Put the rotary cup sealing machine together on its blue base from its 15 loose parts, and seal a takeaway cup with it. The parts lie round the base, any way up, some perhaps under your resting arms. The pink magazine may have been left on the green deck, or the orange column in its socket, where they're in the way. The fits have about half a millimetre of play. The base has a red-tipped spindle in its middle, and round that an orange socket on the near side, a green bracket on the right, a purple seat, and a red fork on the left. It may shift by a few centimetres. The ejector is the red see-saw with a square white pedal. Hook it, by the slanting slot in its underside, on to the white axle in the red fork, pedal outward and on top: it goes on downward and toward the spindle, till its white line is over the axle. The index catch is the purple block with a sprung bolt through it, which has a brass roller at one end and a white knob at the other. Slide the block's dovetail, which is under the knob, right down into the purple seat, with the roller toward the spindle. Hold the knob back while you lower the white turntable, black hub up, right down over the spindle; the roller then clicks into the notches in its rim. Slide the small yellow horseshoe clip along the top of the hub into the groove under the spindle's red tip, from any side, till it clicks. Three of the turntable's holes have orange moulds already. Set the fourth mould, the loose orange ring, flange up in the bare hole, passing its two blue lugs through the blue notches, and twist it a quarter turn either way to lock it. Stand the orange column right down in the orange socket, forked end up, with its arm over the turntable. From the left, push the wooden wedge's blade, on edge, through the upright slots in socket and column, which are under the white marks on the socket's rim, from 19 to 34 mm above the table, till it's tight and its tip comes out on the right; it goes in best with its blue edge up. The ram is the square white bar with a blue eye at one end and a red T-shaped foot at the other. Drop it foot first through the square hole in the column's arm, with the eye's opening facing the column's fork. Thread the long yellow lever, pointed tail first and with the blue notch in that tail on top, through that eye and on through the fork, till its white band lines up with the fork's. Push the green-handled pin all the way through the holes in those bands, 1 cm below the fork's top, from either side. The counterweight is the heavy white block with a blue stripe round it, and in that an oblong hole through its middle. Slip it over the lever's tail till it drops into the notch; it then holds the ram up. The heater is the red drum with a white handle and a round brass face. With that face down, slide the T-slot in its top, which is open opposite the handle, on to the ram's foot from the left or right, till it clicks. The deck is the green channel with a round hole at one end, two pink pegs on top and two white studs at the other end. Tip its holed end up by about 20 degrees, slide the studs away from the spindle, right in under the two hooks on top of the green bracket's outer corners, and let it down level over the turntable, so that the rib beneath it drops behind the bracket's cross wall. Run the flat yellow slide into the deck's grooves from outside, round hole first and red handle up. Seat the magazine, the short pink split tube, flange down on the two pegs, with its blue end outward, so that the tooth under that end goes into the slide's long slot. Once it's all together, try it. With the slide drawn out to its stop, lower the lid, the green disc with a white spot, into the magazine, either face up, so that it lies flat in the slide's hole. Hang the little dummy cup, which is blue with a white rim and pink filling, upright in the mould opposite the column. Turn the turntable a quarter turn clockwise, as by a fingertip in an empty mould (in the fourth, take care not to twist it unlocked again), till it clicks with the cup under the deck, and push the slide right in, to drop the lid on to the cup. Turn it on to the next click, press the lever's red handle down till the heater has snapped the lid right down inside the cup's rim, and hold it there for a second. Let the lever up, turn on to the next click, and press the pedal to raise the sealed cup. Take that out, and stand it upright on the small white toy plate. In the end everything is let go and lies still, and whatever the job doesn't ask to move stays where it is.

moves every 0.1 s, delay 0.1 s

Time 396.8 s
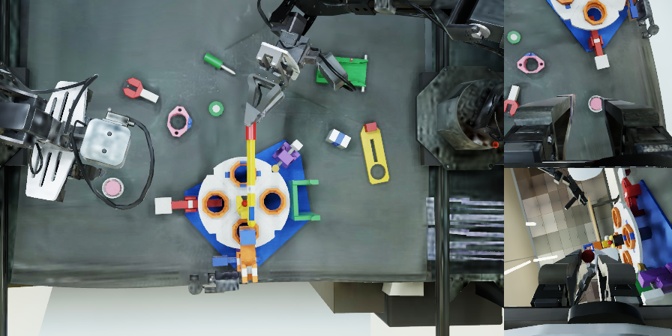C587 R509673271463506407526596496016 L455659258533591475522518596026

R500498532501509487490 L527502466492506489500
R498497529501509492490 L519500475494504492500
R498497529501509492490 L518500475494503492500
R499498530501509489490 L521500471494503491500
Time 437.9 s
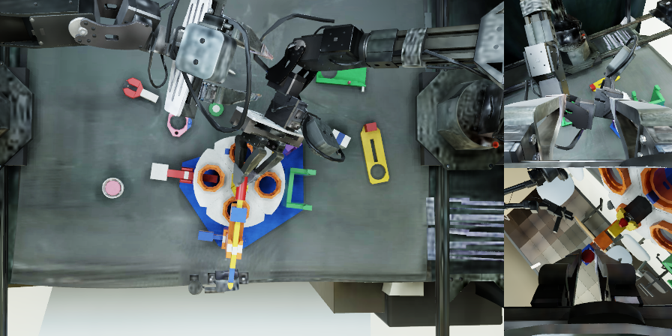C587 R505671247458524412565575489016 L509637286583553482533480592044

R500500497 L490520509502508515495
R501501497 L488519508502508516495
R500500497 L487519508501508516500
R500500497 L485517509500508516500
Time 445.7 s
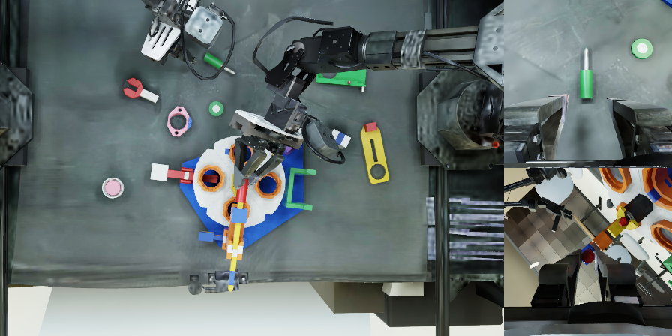C587 R505671246459524412565575490016 L487701313542586472552502585040

L507499474498506501500
L507499474498506502500
L500500500500500500500
hold
L501500496
L503500483498504501500
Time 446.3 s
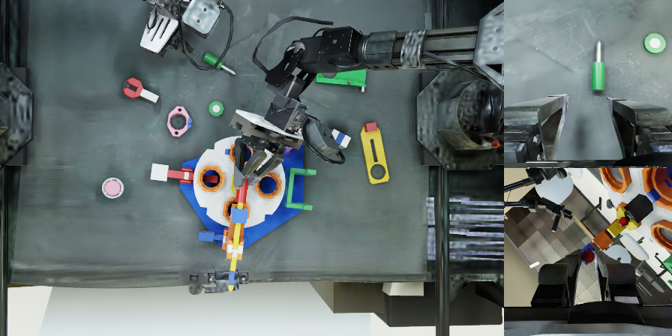C587 R505671246459524412565575490016 L486701319544586476548500588040

L506500471498507502500
L507500466497508502500
L509499464497508502500
L508500465497508502500
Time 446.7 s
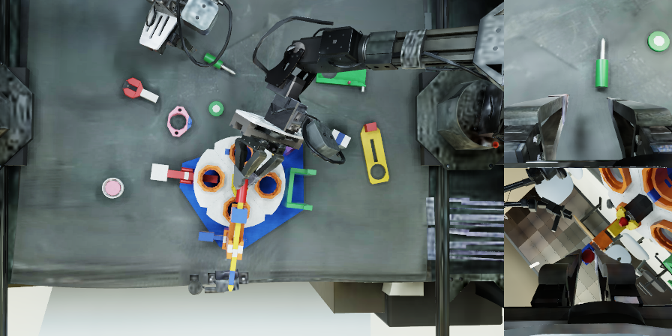C587 R505671246459524412565575490016 L486701318544586476548500587040

L508500465497508502500
L507500466497508502500
L508500464497508503500
L508500464497508503500
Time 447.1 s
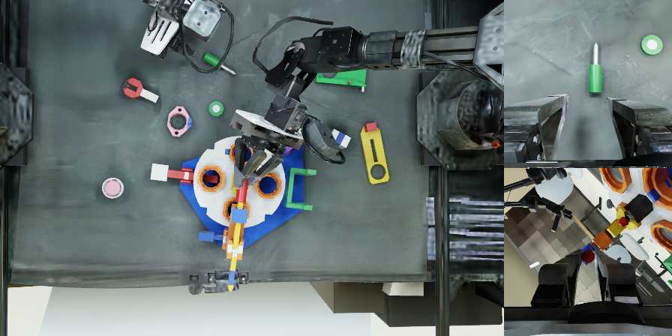C587 R505671246459524412565575490016 L487701315543586474550501586040

L508500466497508502500
L508499470498508502500
L507499472498507502500
L508499473498507501500
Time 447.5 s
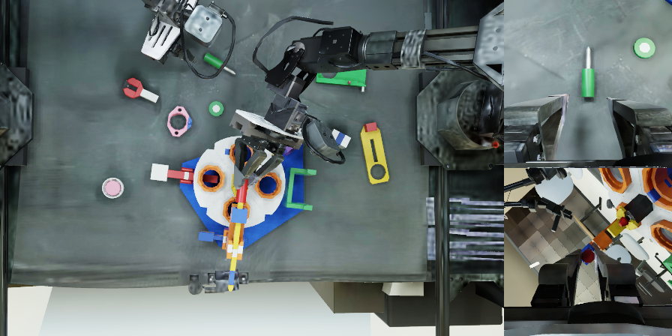C587 R505671246459524412565575490016 L487702313542587473552502586040

L508499474498506501500
L508499474498506501500
L507499474498506502500
L507499474498506502500
L507499473498507501500
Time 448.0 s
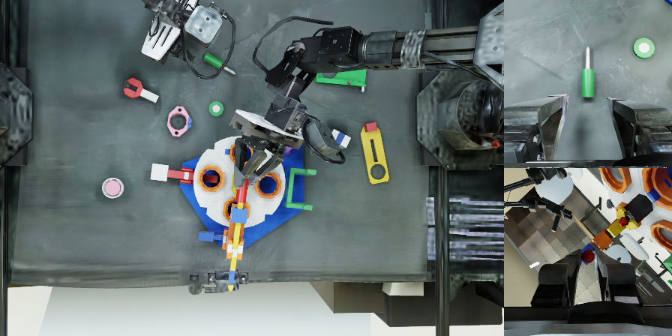C587 R505671246459524412565575490016 L487702313542587473551502586040

L508499473498507501500
L508499473498507501500
L507499473498507501500
L507499474498507502500
L507499474498506502500
L500500500500500500500
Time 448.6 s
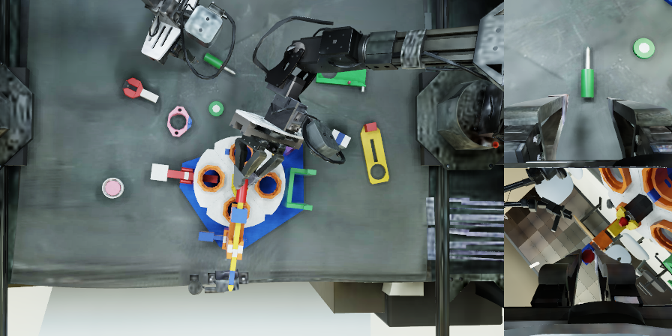C587 R505671246459524412565575490016 L487702313542587472552502586040

hold
L501500495
L503500483498504501500
L505500476498506502500
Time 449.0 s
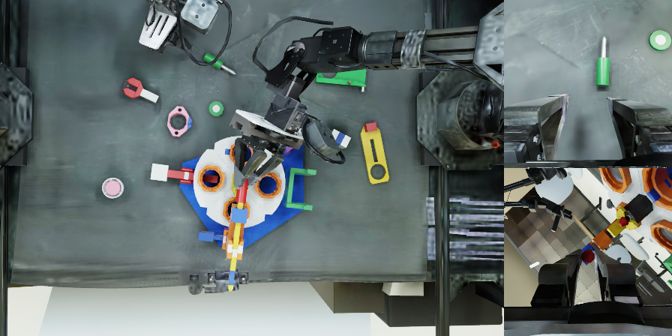C587 R505671246459524412565575490016 L486702319544586476547500588040

L505500476498506502500
L505500473498507502500
L507499470498507502500
L508499468498508502500
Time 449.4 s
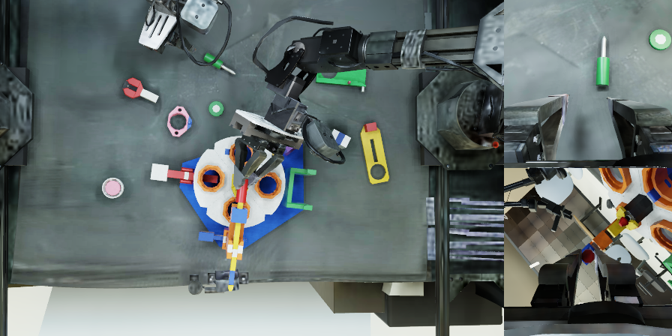C587 R505671246459524412565575490016 L486702319544587476548500588040

L509499465497508502500
L509499465497508502500
L508499468497508501500
L507499470498507502500
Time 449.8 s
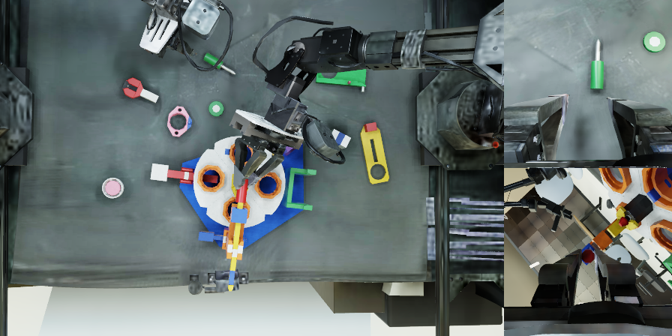C587 R505671246459524412565575490016 L486702317543587475549501587040

L507499472498507502500
L506499473498507502500
L507499473498506501500
L507499474498506501500
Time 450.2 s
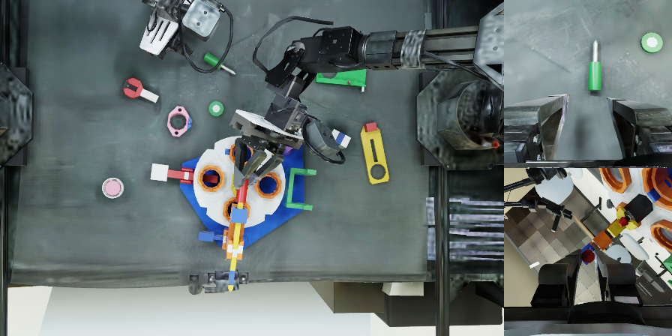C587 R505671246459524412565575490016 L486702316543587474550501587040

L507499473498506501500
L507499473498507501500
L507499473498507501500
L506499473498507502500
L506499473498507502500
L506499473498507502500
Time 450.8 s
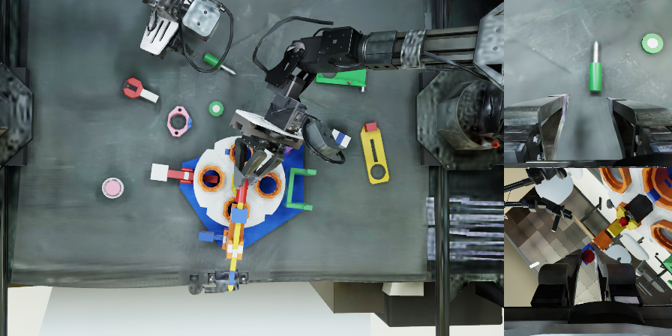C587 R505671246459524412565575490016 L486702316543587475550501587040

L507499473498506501500
L507499474498506501500
L507499473498506501500
L506499473497506502500
L507499473498506502500
L506499473498507502500
L506499473498507501500
